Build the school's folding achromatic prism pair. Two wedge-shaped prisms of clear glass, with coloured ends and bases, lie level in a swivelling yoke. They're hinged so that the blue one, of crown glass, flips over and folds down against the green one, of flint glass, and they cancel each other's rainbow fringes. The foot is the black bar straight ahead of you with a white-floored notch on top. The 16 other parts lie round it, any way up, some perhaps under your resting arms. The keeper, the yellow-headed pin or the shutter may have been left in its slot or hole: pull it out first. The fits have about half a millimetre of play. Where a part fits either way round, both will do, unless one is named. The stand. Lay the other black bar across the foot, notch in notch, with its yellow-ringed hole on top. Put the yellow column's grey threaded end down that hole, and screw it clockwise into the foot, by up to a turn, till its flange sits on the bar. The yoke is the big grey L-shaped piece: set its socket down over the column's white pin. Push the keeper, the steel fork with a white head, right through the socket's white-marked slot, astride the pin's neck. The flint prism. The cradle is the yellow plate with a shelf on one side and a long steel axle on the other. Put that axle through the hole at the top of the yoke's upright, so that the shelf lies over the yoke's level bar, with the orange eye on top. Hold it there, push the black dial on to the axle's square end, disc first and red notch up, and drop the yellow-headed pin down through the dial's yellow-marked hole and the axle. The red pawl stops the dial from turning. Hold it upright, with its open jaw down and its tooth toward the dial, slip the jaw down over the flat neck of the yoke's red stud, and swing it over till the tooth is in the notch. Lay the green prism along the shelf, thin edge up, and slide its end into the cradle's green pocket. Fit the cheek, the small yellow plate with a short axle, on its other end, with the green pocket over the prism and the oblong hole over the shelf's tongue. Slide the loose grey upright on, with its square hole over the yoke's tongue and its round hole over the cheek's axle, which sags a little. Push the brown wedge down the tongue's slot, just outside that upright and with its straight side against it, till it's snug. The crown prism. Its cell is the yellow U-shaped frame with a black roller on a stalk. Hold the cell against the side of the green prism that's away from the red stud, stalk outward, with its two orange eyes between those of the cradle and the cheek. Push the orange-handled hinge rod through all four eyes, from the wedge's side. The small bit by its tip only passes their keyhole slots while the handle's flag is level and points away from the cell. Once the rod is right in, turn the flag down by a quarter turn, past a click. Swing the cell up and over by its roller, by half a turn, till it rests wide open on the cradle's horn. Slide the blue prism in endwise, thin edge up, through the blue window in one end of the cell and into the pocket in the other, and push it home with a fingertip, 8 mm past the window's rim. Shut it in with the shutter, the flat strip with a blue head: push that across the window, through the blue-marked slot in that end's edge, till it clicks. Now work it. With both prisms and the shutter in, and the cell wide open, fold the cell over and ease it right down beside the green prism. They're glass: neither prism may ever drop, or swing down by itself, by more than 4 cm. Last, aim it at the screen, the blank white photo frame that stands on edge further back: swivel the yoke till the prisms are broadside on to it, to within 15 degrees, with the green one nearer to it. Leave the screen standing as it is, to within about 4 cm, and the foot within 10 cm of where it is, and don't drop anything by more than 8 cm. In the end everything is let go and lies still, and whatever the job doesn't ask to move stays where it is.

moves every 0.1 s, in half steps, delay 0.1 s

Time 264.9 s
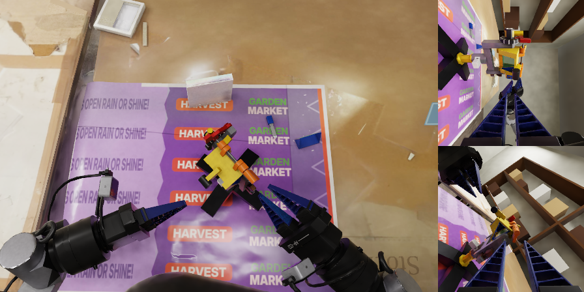C570 R521666287423480561546417532033e587646185 L485672282589500545499400503015e403645196

R498496500485492529500e473522507 L474514450493488503500e522470433
R498496502488492525500e470522502 L478512457494490503500
R505496503492496520500 L481510467494494503500
R507494505496498511500 L490504481
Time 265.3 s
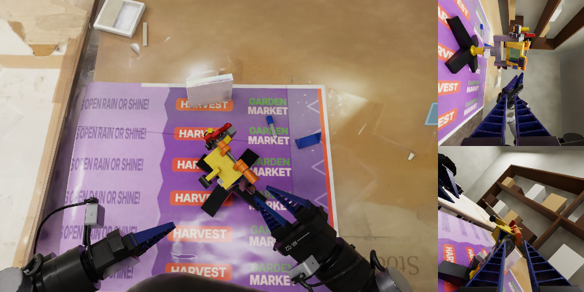C570 R520666287424471558559432543033e583649187 L480675273586504552500400508015e406639184

R501492506498498509500 L493502485498496500500
R495490507498498509500e482510501 L491504483
R495490505498498509500e480512500 L491506483498496500500
R501490506498498509500 L491506485
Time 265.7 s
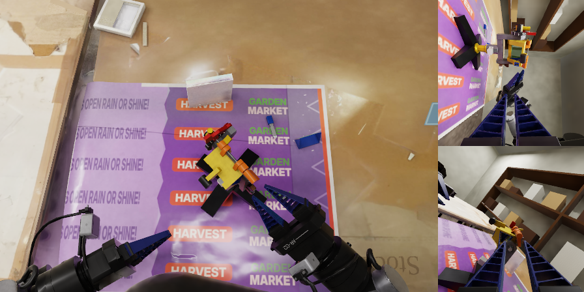C570 R519666287425469558562437547033e581651188 L478675270584505554500400509015e407636180

R501494506497498507500 L493504485498498500500
R499490506499498506500 L493504487498498500500
R499490506498498509500 L493502487498496500500
R499492506499498506500e484508501 L494502491
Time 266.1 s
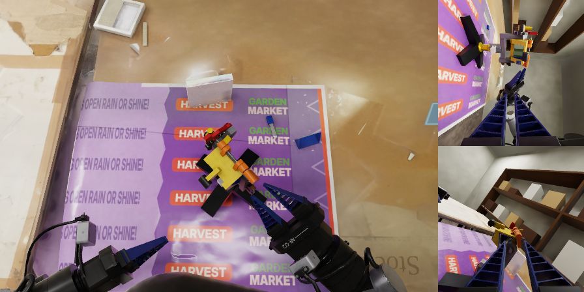C570 R519666288425467558564441549033e579651188 L477676267583507555501401511015e408635178

R501492504e485508499 L497500494
R507492505
R504494501
R504494501
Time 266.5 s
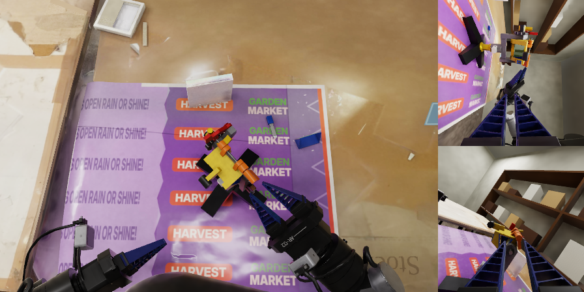C570 R518665288425466557565443550033e577652188 L476676266583507556501401511015e409634176

R504494501
R505492503
R505494503
R505494503
R505492503
R503492504
R503492504
R505492503
R505492503
R505492503
R503492504
R503492504
R502494502
R502494502
R502494502
R502494502
R502494502
R502496502
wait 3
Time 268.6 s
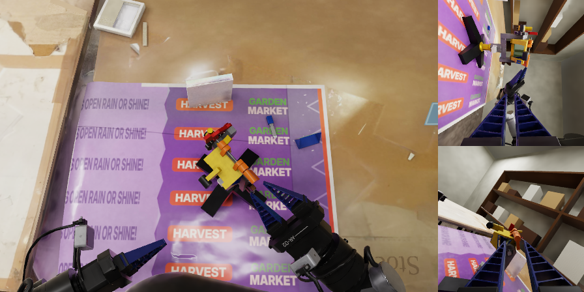C570 R518665288425466557565442550033e578652189 L476676266583507556501401511015e409634176

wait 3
R494496509502496500500
R489492516504490497500
R487494517504488497500
R492500510502494498500
R491500506
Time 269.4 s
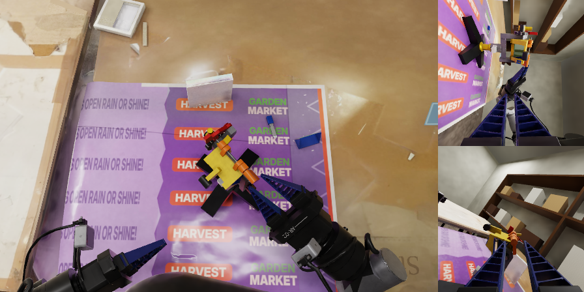C570 R517663291422465552562441552033e579653194 L476676266583507556501401511015e409634176

R489500504
R485496505
R483496505
R485496507
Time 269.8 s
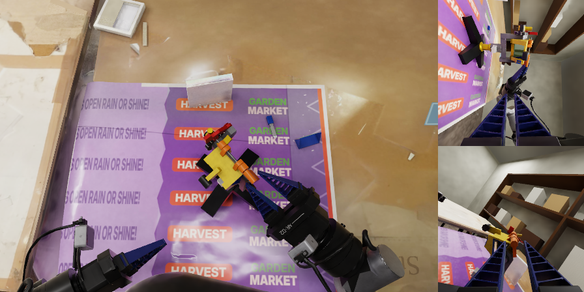C570 R516663293422465552561441552033e578653195 L476676266583507556501401511015e409634176

R491498504500498500467
R494500499500500500467
R495502497500500500482
R495502497500500500489
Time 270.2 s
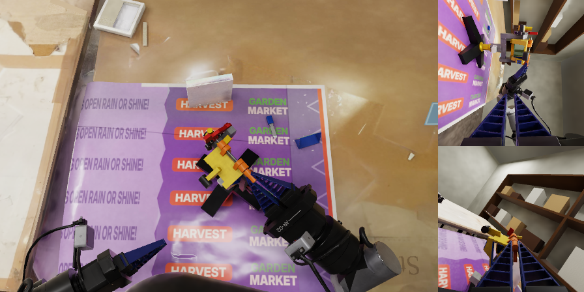C570 R514662294422465552561441552012e578653196 L476676266583507556501401511015e409634176

R498502498500500500489
R498502498500500500489
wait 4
R498502498492498510490
R500500500481498520490
R500500500478500525490
R500500500478500525490
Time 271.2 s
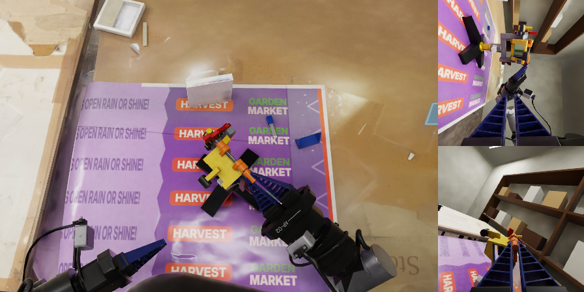C570 R514662294425462555566452557012e576654195 L476676266583507556501401511015e409634176

R500500500478500525490
R500500500480500524490e474510481
R500500500478500525490e469510477
R502500502478502525490
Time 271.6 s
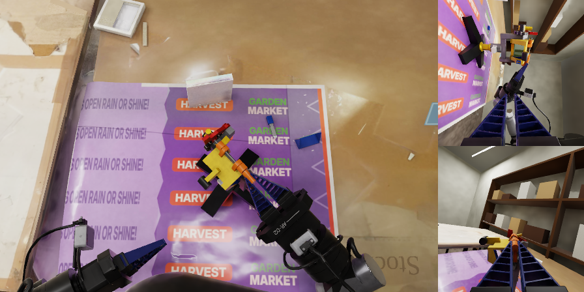C570 R514662294433458561573475563012e573655192 L476676266583507556501401511015e409634176

R502500502480500524490
R502500500480500524490
R500500500488500512490
Re486502492
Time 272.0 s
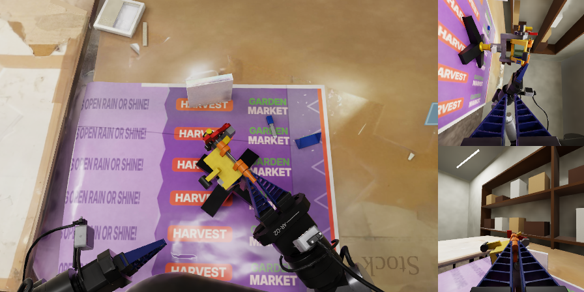C570 R515662294440456567576496565012e569656188 L476676266583507556501401511015e409634176

Re489504496
hold
hold
hold
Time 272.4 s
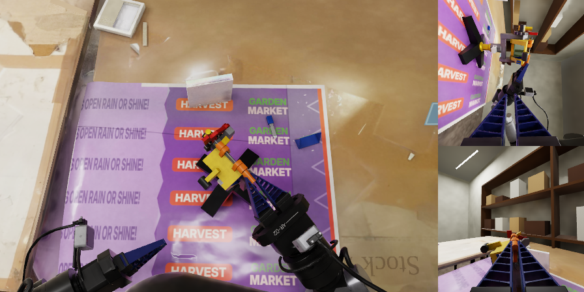C570 R514662294440457567576497565012e568656188 L476676266583507556501401511015e409634176

R502500500500500500520
R500500500500500500520
R500500500500500500515
hold
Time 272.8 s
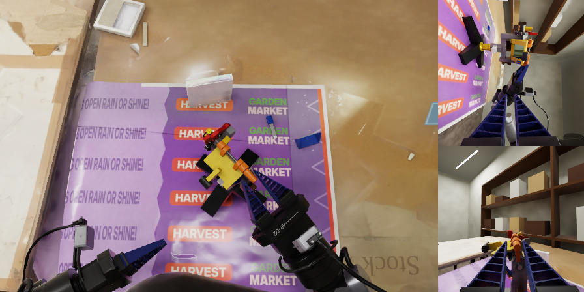C570 R514662294440457567576497565029e568656188 L476676266583507556501401511015e409634176

hold
hold
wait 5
R519512482 L503484504502512498517
R538524462502498498500 L507466507505524495517
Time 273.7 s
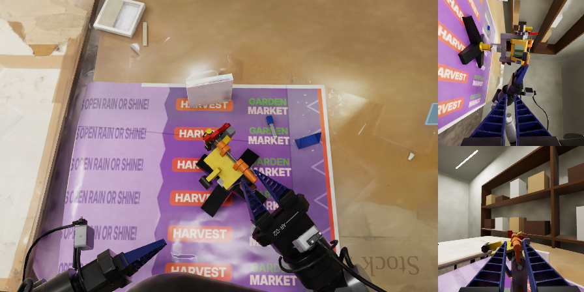C570 R515662293440456567576497565030e568656187 L476676266584506555500401511019e408634177

R533524469 L506472509507520497509
R522518496505494485540 L507470507507520497500
R518518511514486475540e526498542 L507462507507528495500
R522516518519484470533e531496557 L508454511509532492500
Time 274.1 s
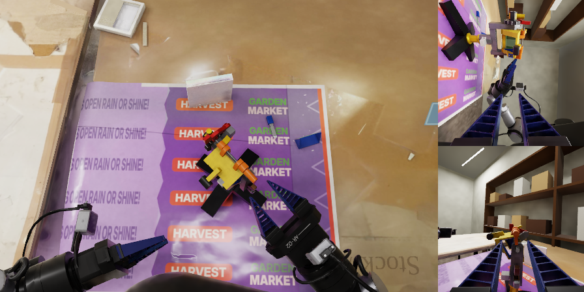C570 R520667289434459563572489569054e572654188 L477669267592501540498400507031e400636186

R521516523517486470514 L509456513509530492500
R518516521516484468505 L508458511509530494500
R516516519517484470500 L508458511509532494500
R516516519517484470500 L508464511510532498500
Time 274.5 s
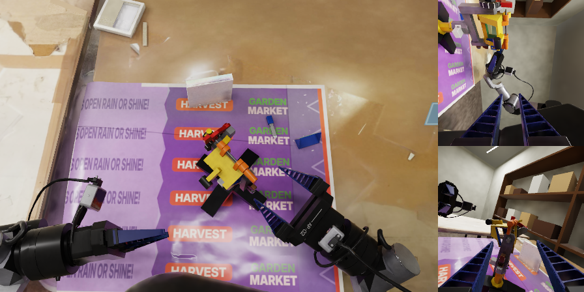C570 R524670292419468549558466573077e579653200 L479660268598494518494400502031e393639201

R516518519517484470500 L508472511511530502500
R516516521517484470500 L510484510511530506500
R516516519517484470500 L510494510510530510500
R518516519517484470500 L510500510511528514500
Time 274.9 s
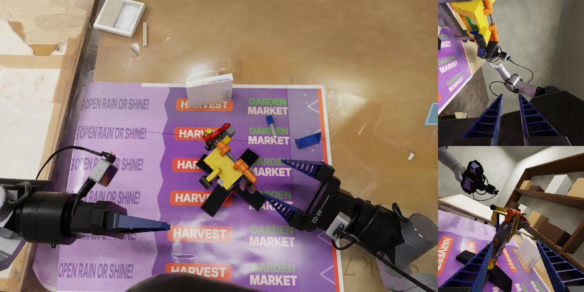C570 R527674296408482536540445574077e584648213 L481655270600496495496400496031e389641218

R518518521516484468500 L510500510513528514500
R516516521516484468500 L508500509513528514500e507500578
R516514519517482470500 L508502511511528514500
R518516519515482471500 L509500513511528514500
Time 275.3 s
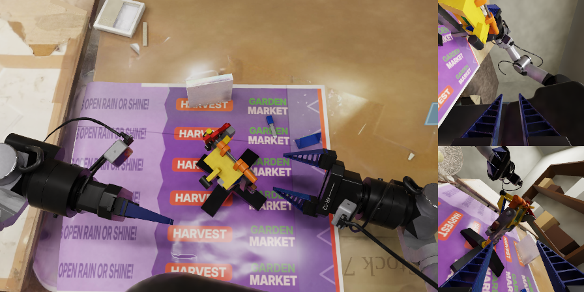C570 R531678300403500523516430569077e587642225 L482656272597508475505401488031e389640234

R518516521515484471500 L509502513513528514500
R518516521517484470500 L508502511513528514500
R518516519517484470500 L508502511511526514500
R518516521517484470500 L509502513514524518500
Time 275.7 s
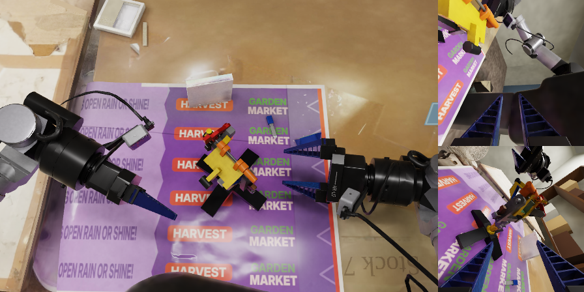C570 R534682303403519512492421561077e587636236 L484656274588520457511403478031e393637250

R518516519517484470500 L509502513516522519500
R518514521517484470500 L509500513518518521500
R520516521516484468500 L507502513521512523500
R520516521516484468500 L506502511523508522500
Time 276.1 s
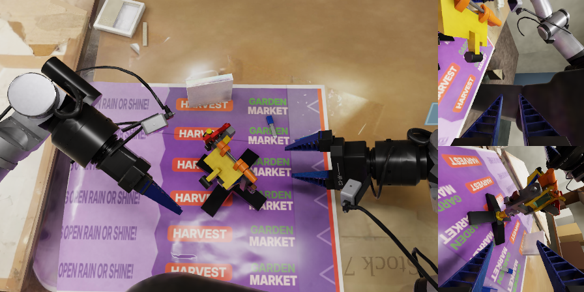C570 R538685307408540504467419549077e586629243 L485656276577537449521409465031e396632262

R518514519517484470500 L508502511523506524500
R516514521517482470500 L508500511525506524500e500458535
R516514521519482470500 L508498511525508522500e505458536
R516514521519484470500 L508500511523508522500
